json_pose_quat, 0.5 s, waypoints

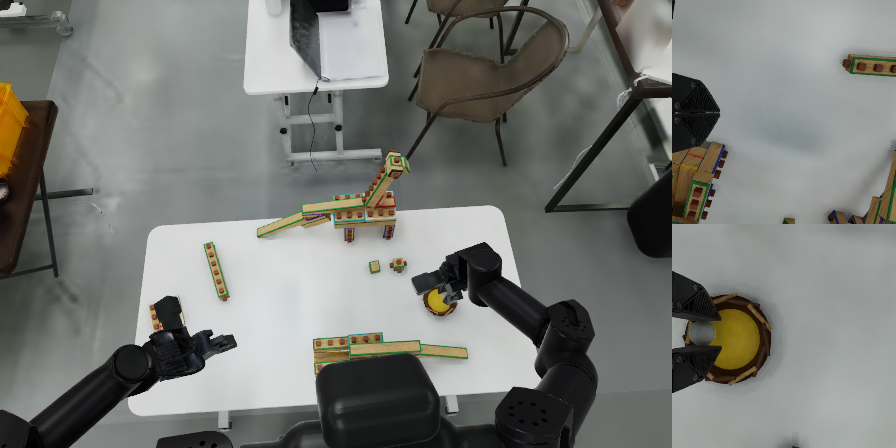R 443 -299 70, -2 0 -100, 96 27 -2, 23. L 308 297 232, 27 -36 -89, 31 -84 44, 0. Camera 7 38 1464, 45 -2 -89, -7 -100 -1
{"right": {"position": [0.443, -0.299, 0.070], "rotation": [0.006, -0.606, -0.796, 0.008], "gripper": 0.023}, "left": {"position": [0.308, 0.297, 0.232], "rotation": [0.209, 0.955, 0.187, 0.100], "gripper": 0.000}}

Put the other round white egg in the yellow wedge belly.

{"right": {"position": [0.434, -0.274, 0.189], "rotation": [0.005, -0.570, -0.821, 0.005], "gripper": 0.017}, "left": {"position": [0.308, 0.298, 0.232], "rotation": [0.209, 0.955, 0.186, 0.100]}}
